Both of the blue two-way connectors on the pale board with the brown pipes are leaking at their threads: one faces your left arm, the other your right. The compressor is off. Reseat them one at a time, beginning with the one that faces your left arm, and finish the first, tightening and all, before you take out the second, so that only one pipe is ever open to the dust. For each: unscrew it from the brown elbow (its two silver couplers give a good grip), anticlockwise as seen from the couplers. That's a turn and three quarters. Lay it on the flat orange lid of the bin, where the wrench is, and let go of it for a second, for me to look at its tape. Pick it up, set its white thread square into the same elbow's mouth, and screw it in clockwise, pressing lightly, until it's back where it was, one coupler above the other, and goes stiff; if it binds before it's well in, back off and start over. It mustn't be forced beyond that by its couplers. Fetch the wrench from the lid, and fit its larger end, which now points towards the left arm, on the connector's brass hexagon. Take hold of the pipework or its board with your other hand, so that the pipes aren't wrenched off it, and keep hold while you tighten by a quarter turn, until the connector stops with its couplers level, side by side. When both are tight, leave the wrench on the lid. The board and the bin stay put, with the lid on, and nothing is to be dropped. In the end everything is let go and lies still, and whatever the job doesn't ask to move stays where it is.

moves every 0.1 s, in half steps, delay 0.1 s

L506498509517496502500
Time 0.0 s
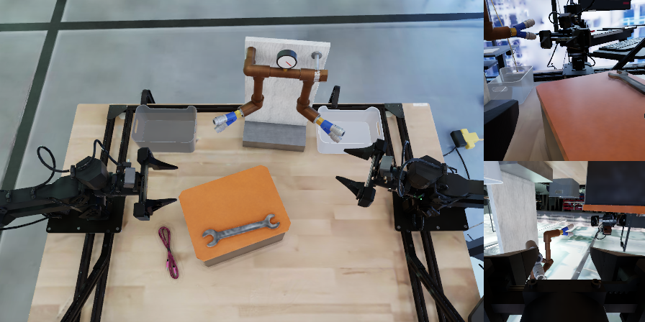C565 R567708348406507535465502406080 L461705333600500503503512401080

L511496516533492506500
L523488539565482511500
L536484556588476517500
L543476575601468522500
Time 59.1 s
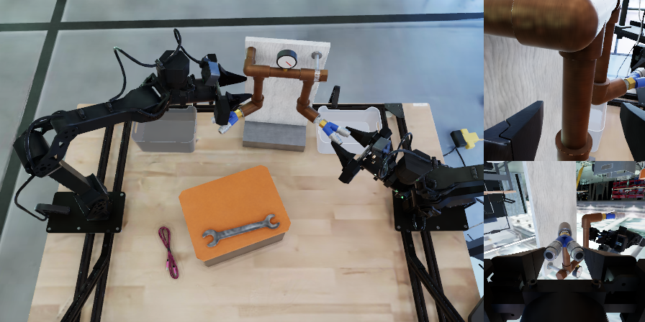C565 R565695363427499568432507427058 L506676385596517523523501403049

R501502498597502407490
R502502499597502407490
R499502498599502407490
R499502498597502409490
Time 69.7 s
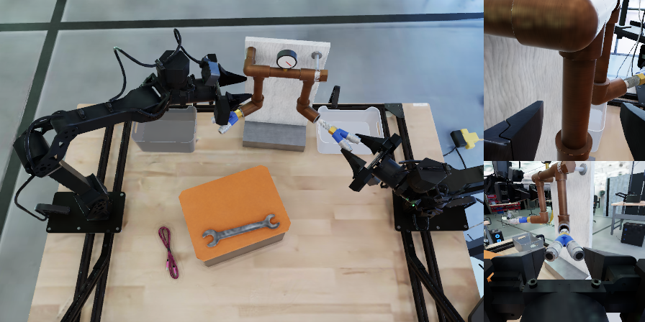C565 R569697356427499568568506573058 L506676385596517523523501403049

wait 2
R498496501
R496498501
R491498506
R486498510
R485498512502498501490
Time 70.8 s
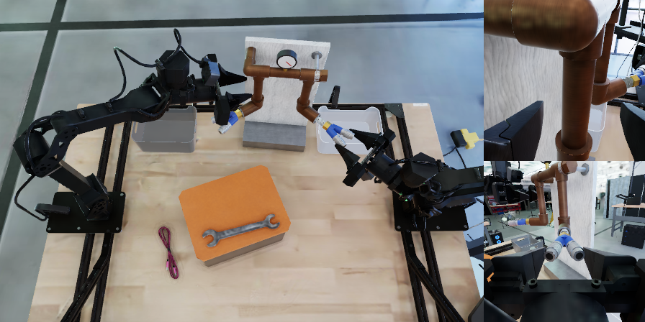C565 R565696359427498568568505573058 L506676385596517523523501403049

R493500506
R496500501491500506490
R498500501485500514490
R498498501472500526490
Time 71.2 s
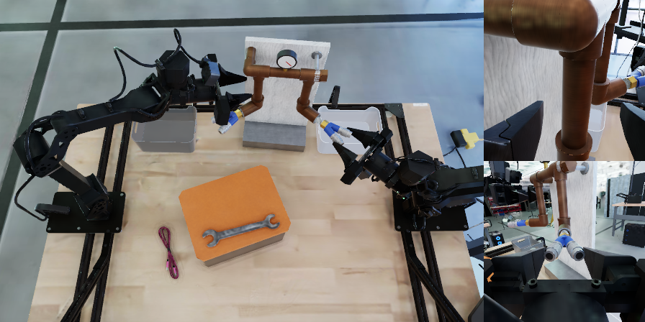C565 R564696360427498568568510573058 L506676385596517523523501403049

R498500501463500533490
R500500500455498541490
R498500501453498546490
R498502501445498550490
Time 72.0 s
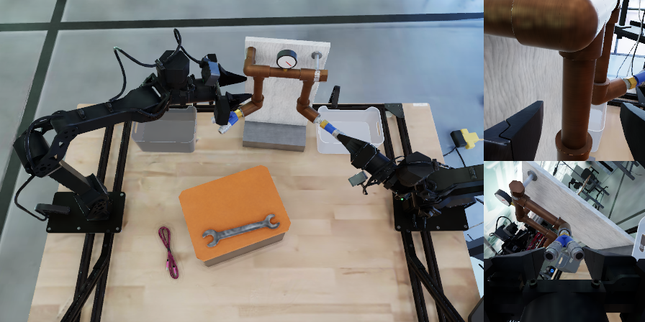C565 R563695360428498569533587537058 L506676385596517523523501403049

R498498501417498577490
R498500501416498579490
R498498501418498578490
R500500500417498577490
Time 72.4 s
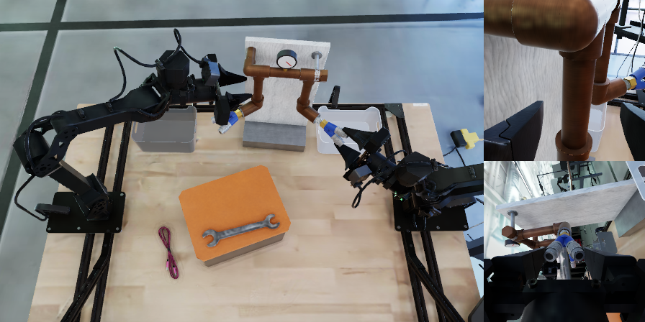C565 R564694361428499569481596482058 L506676385596517523523501403049

R500498500415498577490
R498500501415498577490
R498502501417496577490
R498502501418498578490
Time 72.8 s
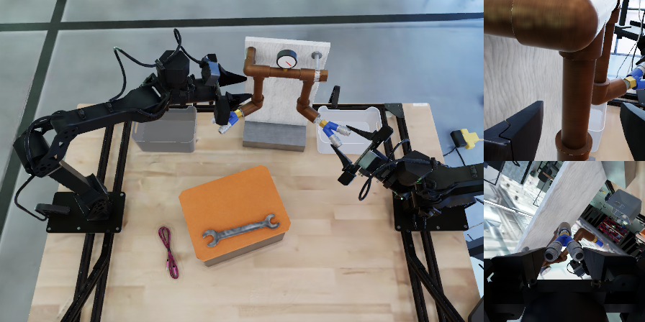C565 R564694362428500569440549437058 L506676385596517523523501403049

R498502501417498577490
R499502502418498578490
R498500501416498579490
R498502501415498577490
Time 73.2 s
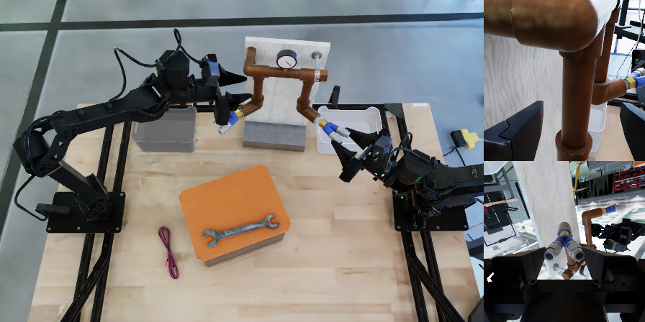C565 R565696363427500569434472430058 L506676385596517523523501403049

R498498501418498578490
R499502502418498578490
R501502502418498578490
R500500500424498571490
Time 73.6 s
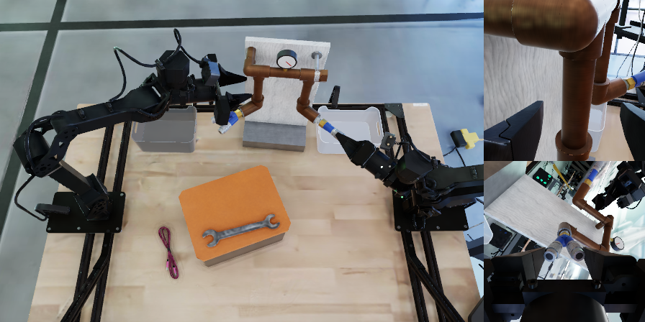C565 R564697363427499568469411466058 L506676385596517523523501403049

R498500501432498562490
R498500501463500533490
R500502500488500509490
hold
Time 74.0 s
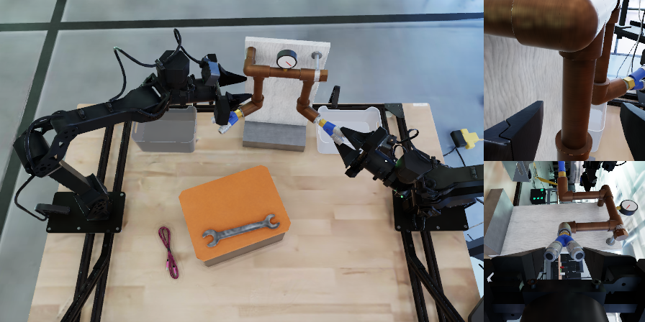C565 R564697362427499568503400502058 L506676385596517523523501403049

hold
hold
hold
R500500500500500500514
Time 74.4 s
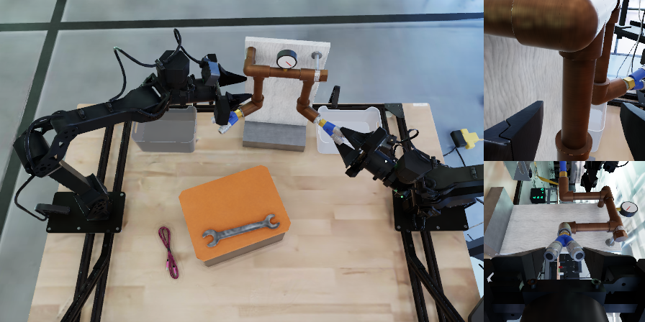C565 R564697362427499568502400501058 L506676385596517523523501403049

R500500500500500500512
R500500500500500500510
hold
hold
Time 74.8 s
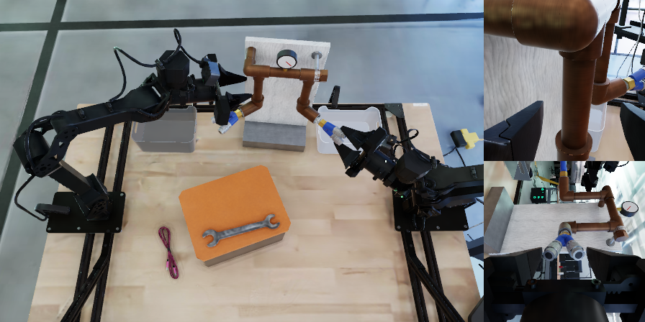C565 R564697363427500569501400501069 L506676385596517523523501403049

hold
R500500500576502429500
R500500500651502361500
R500500500690504324500
R500498500687504327500
R499500498683504328500
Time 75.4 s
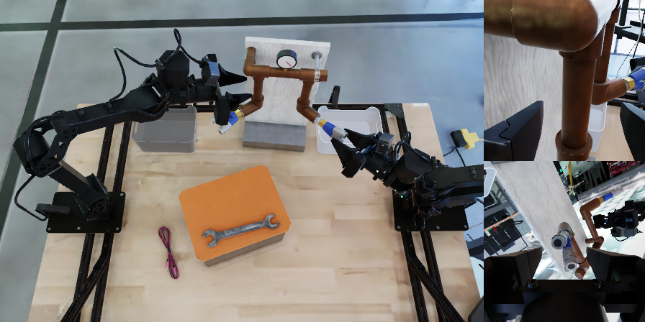C565 R564696363427499568434476429069 L506676385596517523523501403049

R500500500682504330500
R500500500645502365500
R500500500609502400500
R500502500553502452460
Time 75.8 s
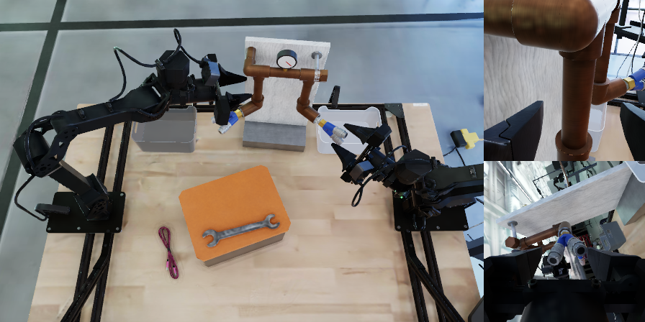C565 R563695362427500568482596480069 L506676385596517523523501403049

R500500500517500485460
R500500500498500501460
R499500498498500501460
R502500499500500500460
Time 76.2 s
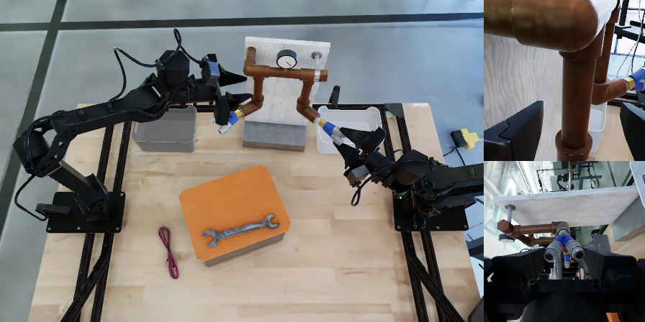C565 R562695361427501568496600495058 L506676385596517523523501403049

R500500500482500517490
R500502500465498532490
R500502500437498559490
R499500502419498574490
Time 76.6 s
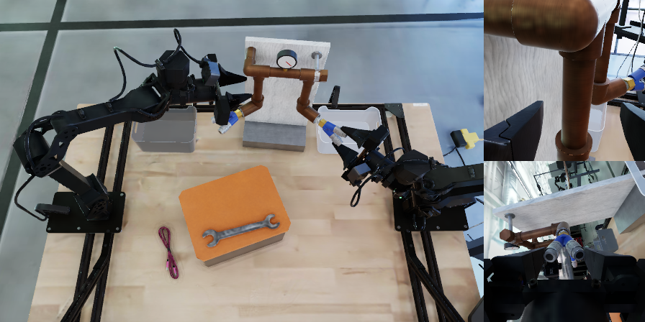C565 R563695362427500568480596478058 L506676385596517523523501403049

R498502501411498583490
R498500501409498583490
R500502500411498583490
R498500501411498583490
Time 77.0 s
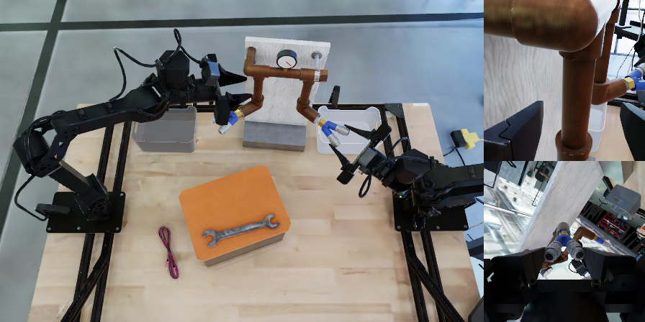C565 R563695363427500568439543434058 L506676385596517523523501403049

R500502500411498583490
R500502500411498583490
R498502501411498583490
R501502502411500583490
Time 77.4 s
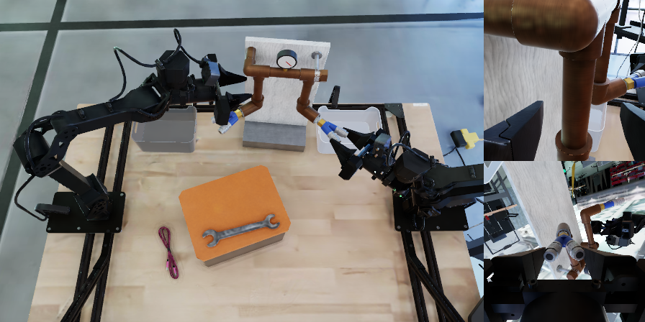C565 R563696363426500568438460432058 L506676385596517523523501403049

R501502502411500583490
R500502500409498583490
R501502502419498574490
R501504502429498565490
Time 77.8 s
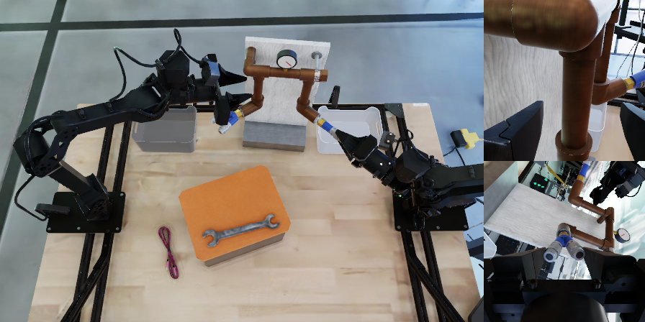C565 R563697363427499568480405477058 L506676385596517523523501403049

R500506500461500533514
R500504500487500512512
R500504500501500498510
hold
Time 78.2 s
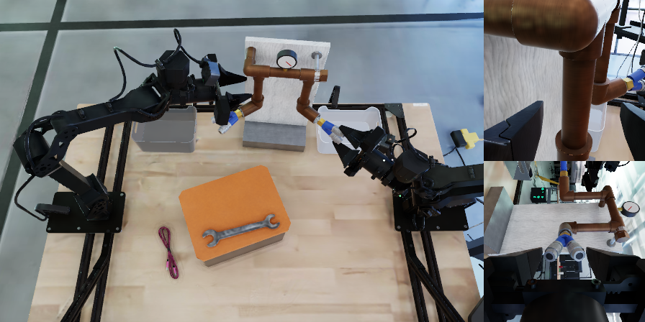C565 R563698363427500569501400501068 L506676385596517523523501403049

hold
hold
R500500500574502430500
R500500500651504361500
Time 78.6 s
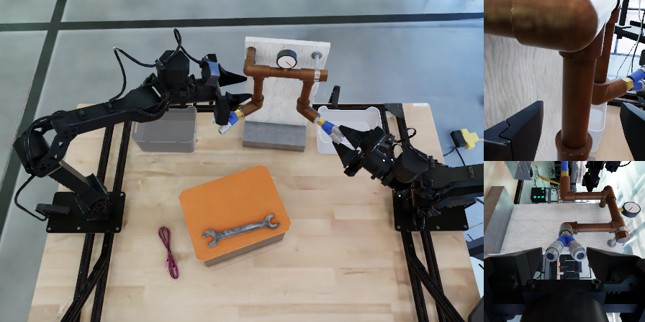C565 R563698363427500569495400494069 L506676385596517523523501403049

R500500500690504324500
R502498501688504324500
R500500500683504328500
R500500500684504330500
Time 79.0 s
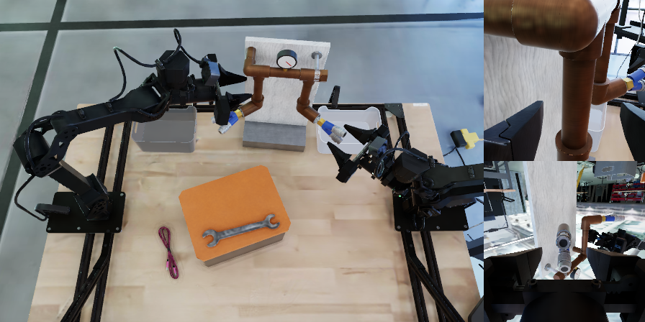C565 R563696363427501568434520428069 L506676385596517523523501403049

R500500500645502365500
R500500500609502400500
R500500500553502450460
R500502500517500485460
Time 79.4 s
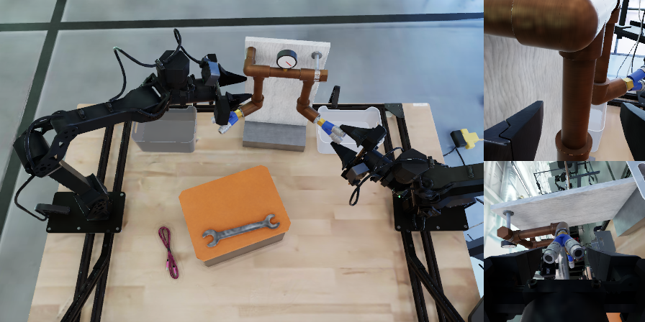C565 R562695362427501568494599492063 L506676385596517523523501403049

R500502500498500501460
R500502500500500500460
R500500500500500500460
hold
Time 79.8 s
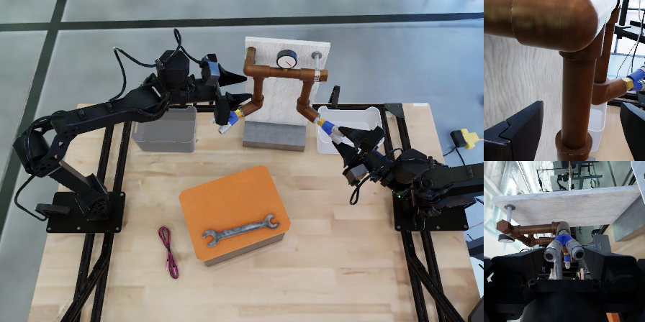C565 R562695362427500568496600495058 L506676385596517523523501403049

hold
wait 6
R500500500480500518490
R500500500460500536490
R498500501431498565490
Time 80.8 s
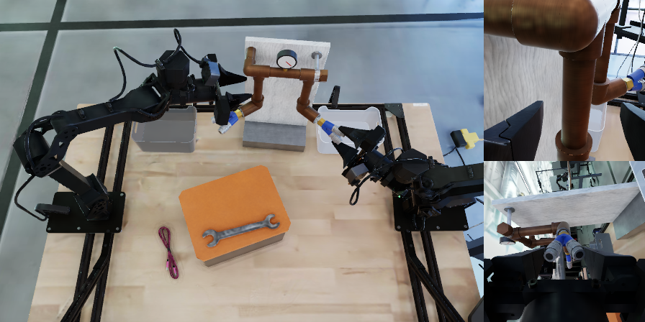C565 R562695362427501568489599487058 L506676385596517523523501403049

R498500501413498582490
R499502502403498591490
R498500501403498591490
R498500501403498591490
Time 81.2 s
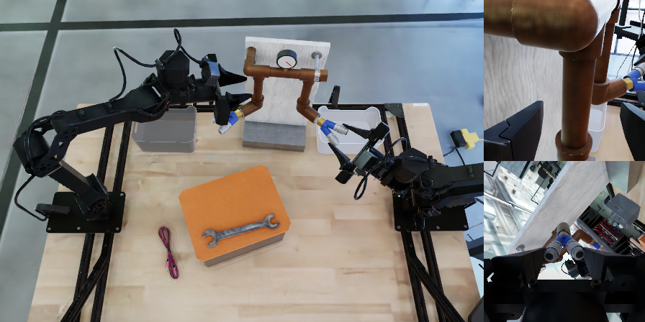C565 R562695363427500568443555439058 L506676385596517523523501403049

R498500501403498591490
R500500500403498591490
R500500500403498591490
R499500502401498591490
